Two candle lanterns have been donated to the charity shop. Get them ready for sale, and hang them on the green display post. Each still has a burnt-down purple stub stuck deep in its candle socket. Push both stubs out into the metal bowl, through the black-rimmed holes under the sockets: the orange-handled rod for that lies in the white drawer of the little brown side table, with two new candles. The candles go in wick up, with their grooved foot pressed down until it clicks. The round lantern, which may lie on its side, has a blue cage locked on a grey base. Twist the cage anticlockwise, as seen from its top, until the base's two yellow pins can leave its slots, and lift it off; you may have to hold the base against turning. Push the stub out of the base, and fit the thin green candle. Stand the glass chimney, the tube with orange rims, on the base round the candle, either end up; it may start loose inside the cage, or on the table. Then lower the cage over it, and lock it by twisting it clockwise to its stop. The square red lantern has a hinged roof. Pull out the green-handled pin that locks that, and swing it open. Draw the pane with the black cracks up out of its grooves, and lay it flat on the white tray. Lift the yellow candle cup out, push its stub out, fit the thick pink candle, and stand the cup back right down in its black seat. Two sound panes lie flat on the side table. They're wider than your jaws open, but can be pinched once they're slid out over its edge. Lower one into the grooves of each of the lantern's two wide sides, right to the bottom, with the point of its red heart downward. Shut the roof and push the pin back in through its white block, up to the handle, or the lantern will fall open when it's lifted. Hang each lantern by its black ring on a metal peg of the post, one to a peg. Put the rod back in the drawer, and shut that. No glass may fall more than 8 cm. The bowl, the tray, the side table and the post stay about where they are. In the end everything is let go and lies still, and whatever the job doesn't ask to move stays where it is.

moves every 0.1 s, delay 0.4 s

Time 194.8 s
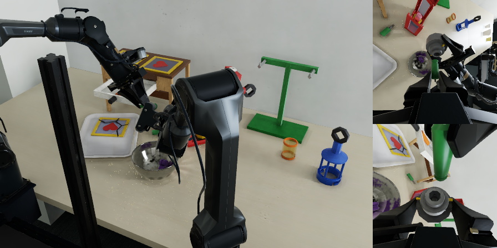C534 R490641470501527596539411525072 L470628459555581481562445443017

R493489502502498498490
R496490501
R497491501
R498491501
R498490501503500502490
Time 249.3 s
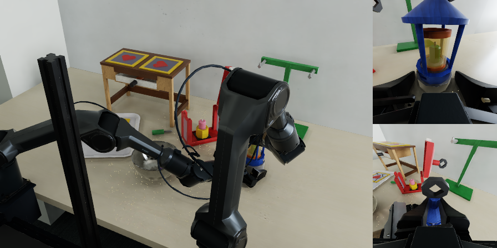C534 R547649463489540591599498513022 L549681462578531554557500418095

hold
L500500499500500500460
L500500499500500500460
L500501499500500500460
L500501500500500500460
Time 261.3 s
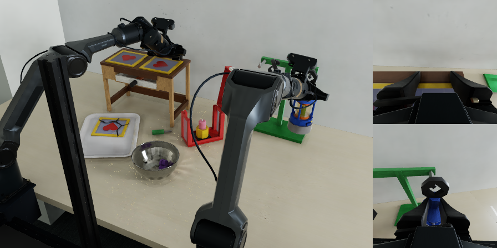C534 R589634492556542571579499439022 L485632553531565569591500458070

L496501487
L498502487
L501502490
L501503491
L501503490
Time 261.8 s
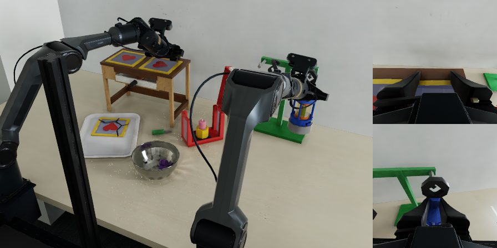C534 R589634493556542572579499439022 L483632551531564570591500459070

L500503488
L500503488
L502504491
L503504494
L503504495
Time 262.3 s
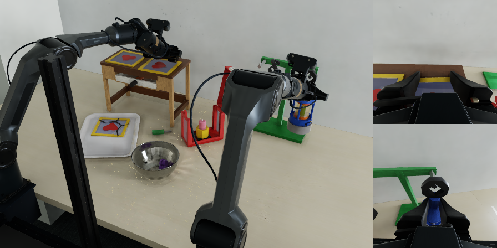C534 R589634493555542572579499439022 L482632549532564570591500459070

L503504495
L503504495
L503504496
L502504497
L501503498
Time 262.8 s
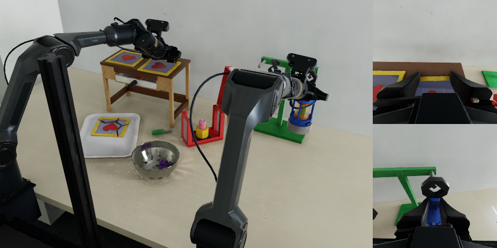C534 R589634493555542572579499439022 L481632547532564570591500459070

L501504498
L501503499
L500503499
L500503499
L500503499
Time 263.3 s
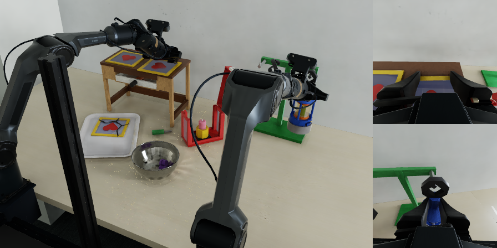C534 R589634493555542572579499439022 L482631546532564570591500458070

L500503499
L500502499
L500502499
L500502499
L500502499
L500502500
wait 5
R502500502 L498502497
R503500504500499500490 L497502494
R503500506 L495502491
R503500506 L494503490
R502500506 L494503491
R502500506 L493503491
R503500508 L493503492
R503500510 L492503492
R504500511 L494503495
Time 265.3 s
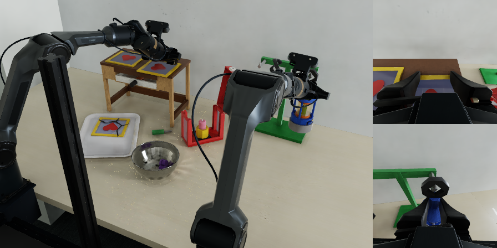C534 R590634494555542572580499440022 L482631543533564570590500457070

R504500511 L495503498
R502500507 L496503500
R500500504 L496503501
R499499502 L496503501
R498502501 L496503501
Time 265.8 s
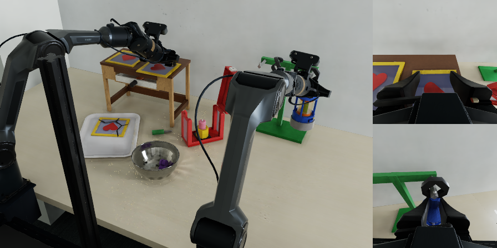C534 R592634498556542572579499439022 L480631540533563570590501457070

R498505501 L496503501
R498506501 L497503502
R498509500 L497503502
R497512499 L497502502
R497513499 L497502501
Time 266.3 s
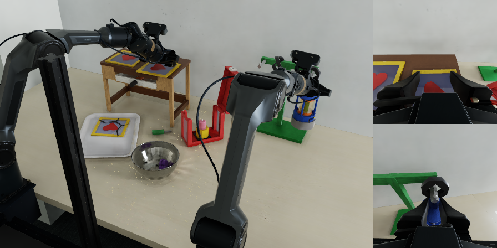C534 R593634499556542572579499439022 L480631539533563570590500457070

R497510499 L498502501
R498507499 L499502501
R498504499
R498504499
R498504499
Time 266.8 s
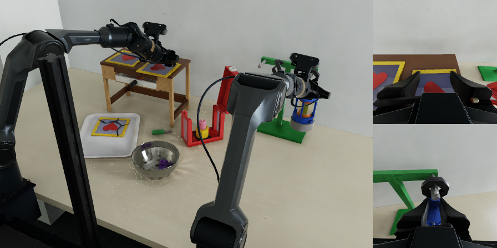C534 R593636499555541572580499439022 L480631539533563570590500457070

R498504499
R499504499
R499504499
R499504499
R499503499
R500503499
R500502499
R500502499
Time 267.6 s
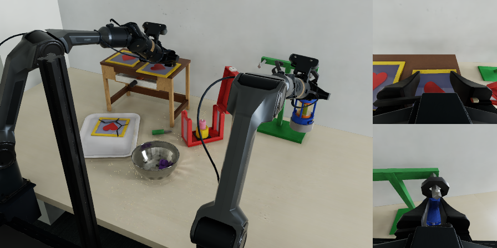C534 R593637500555542572580499440022 L480631539533563570590500457070

R500502499
R500502499
R500502499
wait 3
R500501500500500500528
R500501500500500500528
R500501500500500500523
hold
hold
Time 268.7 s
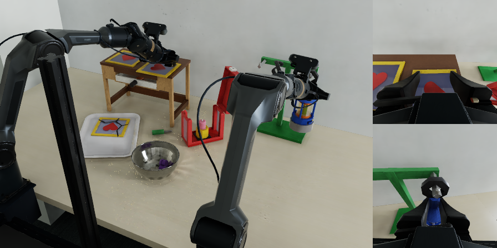C534 R592637499555542572580499440024 L480631539533563570590500457070

hold
hold
R496501495502500499500 L500503500
R492501491503500498500 L500505500
R484500484505499496500 L500505500
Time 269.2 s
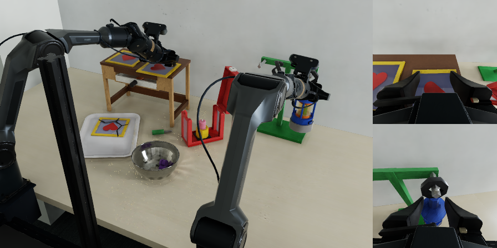C534 R593637499555542572580499440049 L480631539533563570590500457070

R478497481507498494500 L499506499
R468498485506493496500 L498505497
R460500490503488497500 L497505495
R466500496501489498500 L497505495
R464502498500488498500 L497505493
R461504498499486499500 L496505491
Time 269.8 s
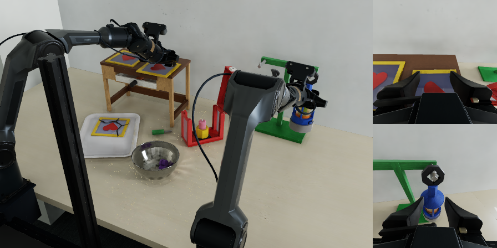C534 R588639492556538574580498440049 L480631539533563571590500457070

R460505498498486499500 L496505491
R458507498498484499500 L496505490
R456507497498483499500 L496505490
R460506498498484500500 L496505490
R459507497498484500500 L497505491
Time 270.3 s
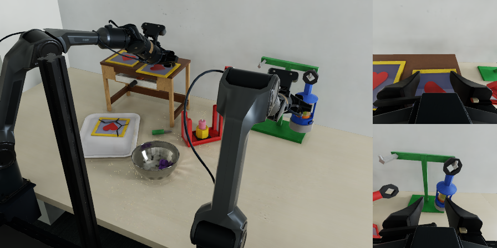C534 R572641489542538583590496456049 L479631539534561571590500457070

R457507496498483501500 L498505493
R463506496498485501500 L499505494
R461506495498484501500 L500505494
R458507494498482501500 L500505494
R464505495498485501500 L500504494
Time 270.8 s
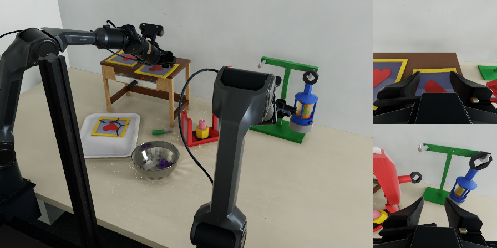C534 R558644487526542587597494474049 L478631538534561571590500457070

R462506494497483501500 L500504494
R459507493497482501500 L500504494
R466505494498485502500 L500504494
R467505493497485502500 L500504495
R468504494497486502500 L500504496
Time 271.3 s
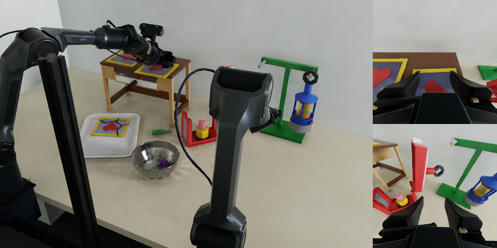C534 R543647484504546589600495498049 L478631537534561571590500457070

R469504493497486502500 L500504496
R476503495498490501500 L500504496
R479502496498491501500 L500504496
R482501496498492501500 L500504495
R483501496498493501500 L500504496
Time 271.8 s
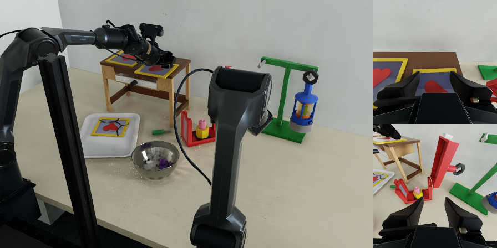C534 R531650481487550586598496517049 L478631537534562571590500457070

R485500498499494501500 L500504496
R486500499500494502500 L500504496
R487500499500494502500 L500504496
R487500498499494501500 L500504496
R487501498499495501500 L500504496
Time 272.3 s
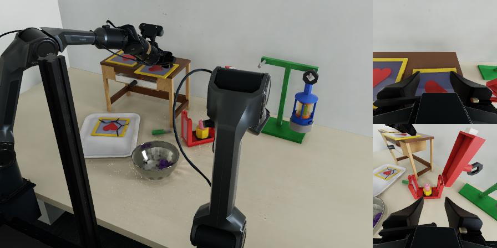C534 R525651478477553582596498528049 L478631537534562571590500457070

R490500500499497501500 L500504496
R493498501 L501504496
R496498502 L501504496
R497497502 L501504496
R497497502 L501504497
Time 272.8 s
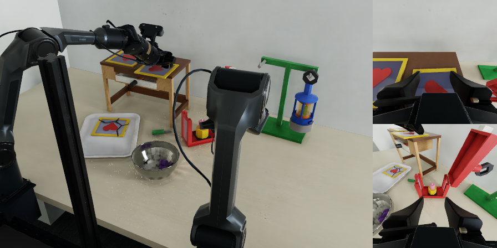C534 R521651477472554579594499534049 L478631537534562571590500457070

R498497503 L500504497
R498497502 L501504497
R499498502 L501504497
R499499501 L501504497
L500504497
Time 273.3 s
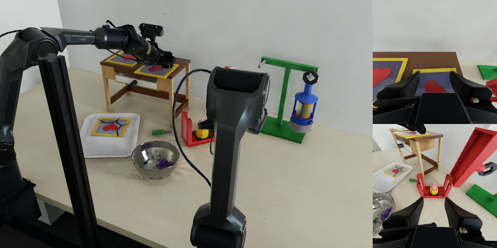C534 R520652477471554579594500535049 L478631537534562571590500457070

L501504497
L501504497
L500504497
L500504497
L500504495
L499504494
L499504493
L499504492
L499504494
L500504495
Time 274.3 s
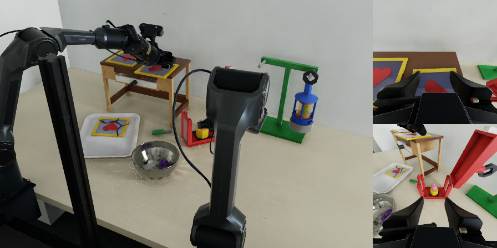C534 R519651477470554579594500535049 L478631537533562571590500457070

L500504496
L501504497
L501492498
L501481499
L502475499
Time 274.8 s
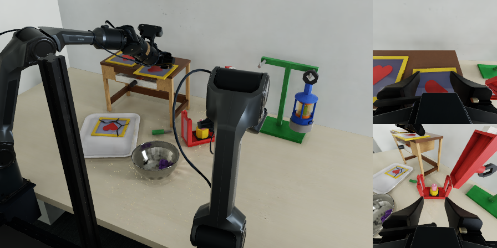C534 R519651477470554579594500535049 L477631535533562571590500457070

L503469500
L503465494502503495500
L503462488503504492500
L500462476502504486470
L497461467501504482470
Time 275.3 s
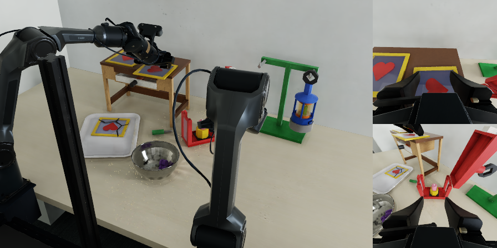C534 R519651477470554579594500535049 L476631534529567569592500460070

L499461468501504479482
L502462467501504477500
L501465465501503475500
L503466473502503478500
L505471474501503477500
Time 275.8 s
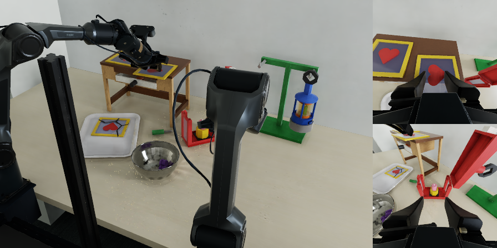C534 R519651477470554579594500535049 L471631525532571563592492462042

L507473475500502474500
L511476478500502471500
L515477484500501469500
L521477495501500469500
L524477504501498468500
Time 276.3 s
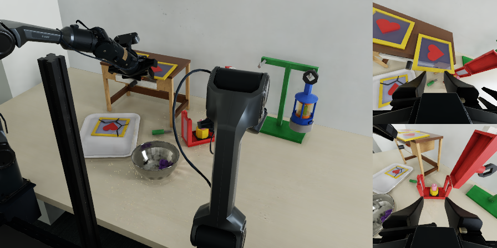C534 R519651477470554579594500535049 L467633510545570556589469467041

L525473515502496468500
L524473523503494469500
L520469526505493470500
L517464527506492470500
L510460524507491471500
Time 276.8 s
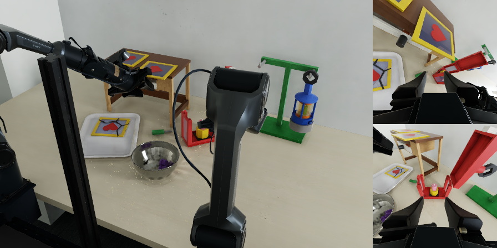C534 R519651477470554579594500535049 L469640502561561551578441478041

L505458521508490471500
L497459516509489471500
L491461513509488471500
L484462511509488472500
L479462510509488472500
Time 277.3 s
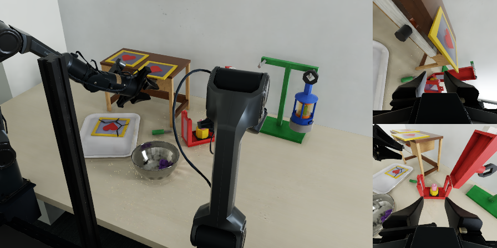C534 R519651477470554579594500535049 L472643508569545557556417497041

L478460512510488474500
L479459515510488476500
L483459515511490479500
L487459515512492483500
L491460514512494485500
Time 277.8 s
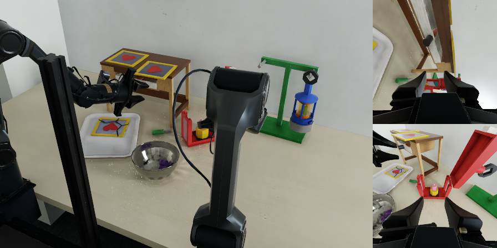C534 R519651477470554579594500535049 L464644509567530568534406508041

L494461513512495487500
L495462512512496489500
L496462512512496490500
L496462512512496490500
L496462512512496490500
